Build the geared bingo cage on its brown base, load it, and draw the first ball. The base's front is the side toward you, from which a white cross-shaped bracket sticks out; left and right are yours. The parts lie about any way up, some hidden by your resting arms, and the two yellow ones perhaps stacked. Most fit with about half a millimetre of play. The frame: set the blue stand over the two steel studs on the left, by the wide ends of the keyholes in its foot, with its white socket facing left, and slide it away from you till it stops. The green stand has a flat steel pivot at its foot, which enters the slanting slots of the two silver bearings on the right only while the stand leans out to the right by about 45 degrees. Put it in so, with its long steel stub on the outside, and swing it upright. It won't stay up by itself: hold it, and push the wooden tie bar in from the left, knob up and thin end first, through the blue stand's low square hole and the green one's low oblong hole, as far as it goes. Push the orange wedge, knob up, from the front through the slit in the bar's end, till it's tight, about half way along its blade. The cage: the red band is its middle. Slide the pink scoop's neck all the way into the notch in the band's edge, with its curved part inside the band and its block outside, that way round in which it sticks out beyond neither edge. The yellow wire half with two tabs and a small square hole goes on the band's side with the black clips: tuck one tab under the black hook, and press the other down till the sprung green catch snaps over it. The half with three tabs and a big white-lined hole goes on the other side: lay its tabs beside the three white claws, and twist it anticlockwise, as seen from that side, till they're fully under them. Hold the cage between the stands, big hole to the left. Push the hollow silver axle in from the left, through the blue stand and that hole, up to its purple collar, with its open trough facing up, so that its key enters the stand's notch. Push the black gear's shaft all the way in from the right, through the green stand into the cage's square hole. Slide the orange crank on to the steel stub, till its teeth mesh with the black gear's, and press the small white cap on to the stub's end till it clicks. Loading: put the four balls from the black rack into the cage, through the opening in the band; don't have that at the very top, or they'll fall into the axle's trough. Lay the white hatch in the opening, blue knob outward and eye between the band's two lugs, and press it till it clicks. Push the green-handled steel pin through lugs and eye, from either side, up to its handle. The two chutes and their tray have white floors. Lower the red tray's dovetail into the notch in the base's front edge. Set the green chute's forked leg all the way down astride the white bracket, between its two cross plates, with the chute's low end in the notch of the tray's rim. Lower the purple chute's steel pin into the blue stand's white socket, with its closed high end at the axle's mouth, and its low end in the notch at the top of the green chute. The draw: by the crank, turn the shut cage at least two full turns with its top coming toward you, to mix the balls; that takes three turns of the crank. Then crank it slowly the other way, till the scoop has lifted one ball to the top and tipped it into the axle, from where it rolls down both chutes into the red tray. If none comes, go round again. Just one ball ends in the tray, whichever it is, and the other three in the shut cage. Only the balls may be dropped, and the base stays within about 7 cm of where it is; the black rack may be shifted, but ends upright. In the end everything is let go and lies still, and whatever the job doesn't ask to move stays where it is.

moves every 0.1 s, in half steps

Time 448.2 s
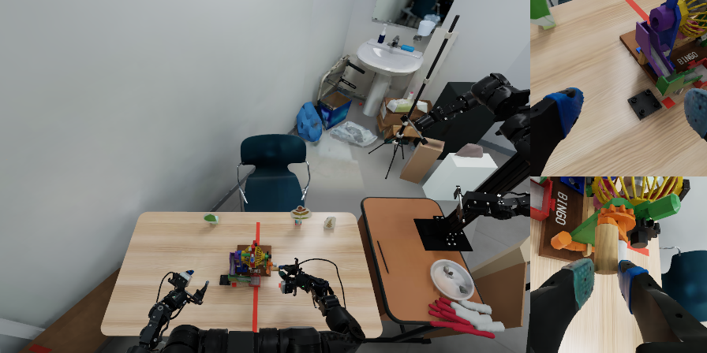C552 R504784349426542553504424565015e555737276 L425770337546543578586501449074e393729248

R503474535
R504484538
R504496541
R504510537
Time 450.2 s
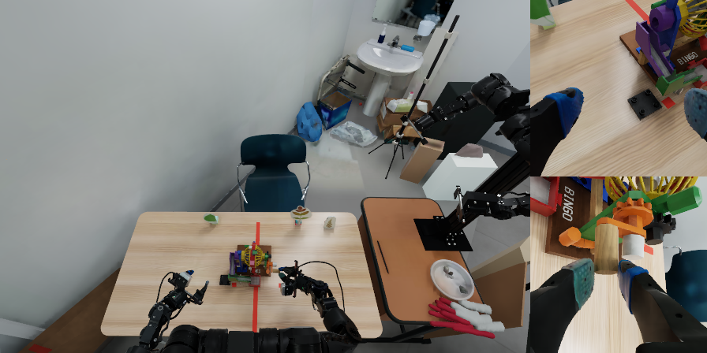C552 R504788348426541554504423564015e553739275 L425770337546543578586501449074e393729248

R499464503
R501468515
R503472523
R503476532
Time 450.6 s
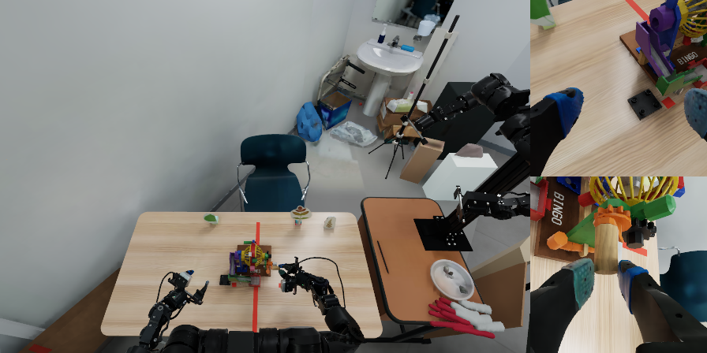C552 R504783350426541553504424565015e554738276 L425770337546543578586501449074e393729248

R504480538
R504496541
R503508539
R502518530
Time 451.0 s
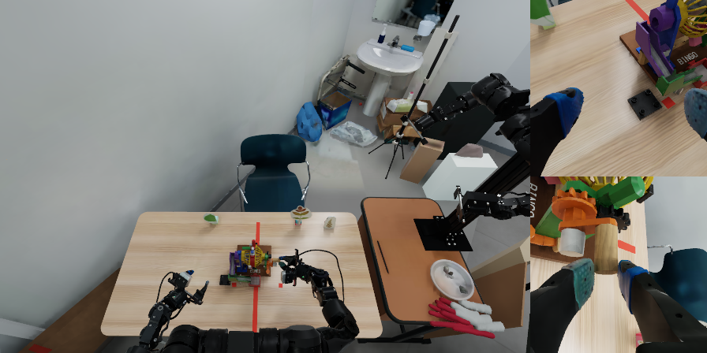C552 R504782358426540554505423564015e552739281 L425770337546543578586501449075e393729248

R501524524
R501532515
R500536509
R501536497
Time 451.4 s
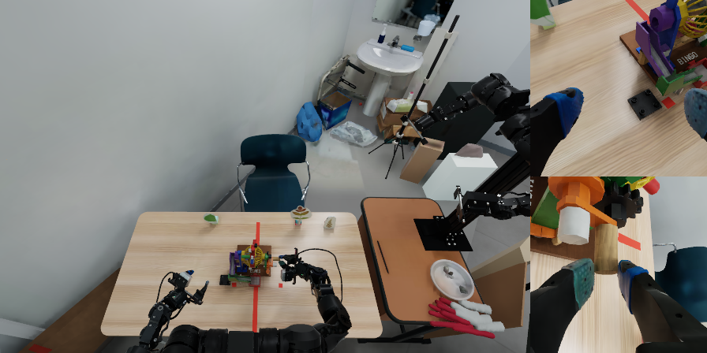C552 R505789361427540554505423564015e548741285 L425770337546543578586501449075e393729248

R499532489
R500520491
R500516487
R500514482
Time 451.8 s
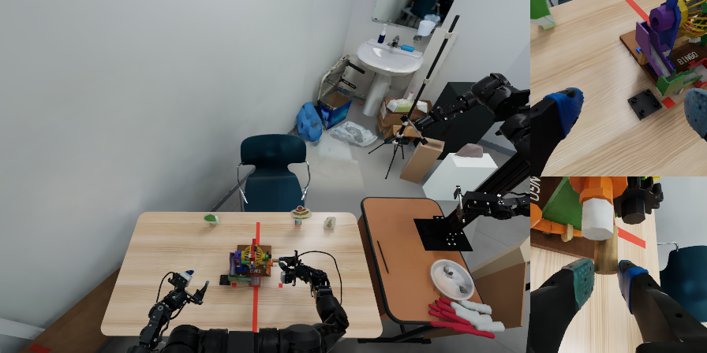C552 R505792360427540555505423563015e546742285 L425770337546543578586501449075e393729248

R498516479
R497514481
R497508486
R497506486
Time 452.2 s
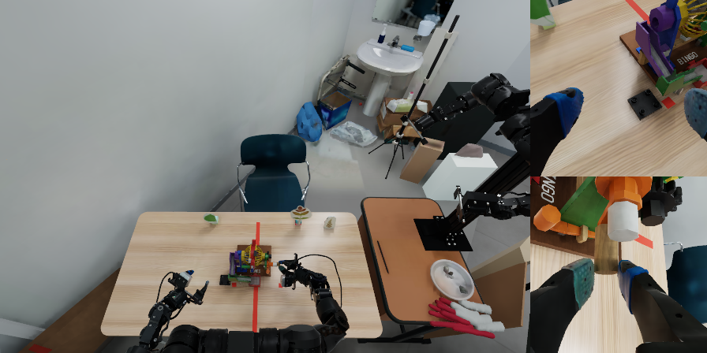C552 R505794357427541554505423564015e546743284 L425770337546543578586501449075e393729248

R498504483
R499504485
R500502491
R501500497
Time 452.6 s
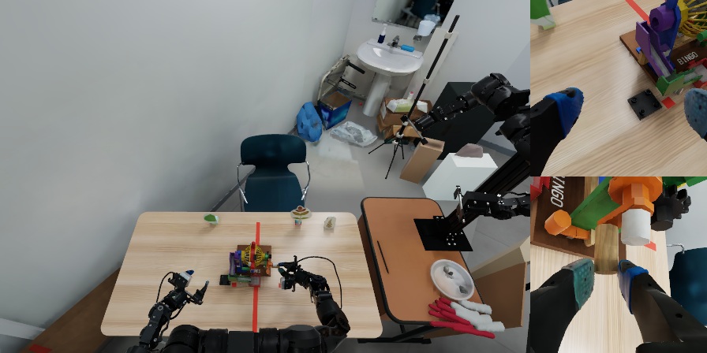C552 R504795355426541554505423564015e547743283 L425770337546543578586501449075e393729248

hold
hold
hold
hold
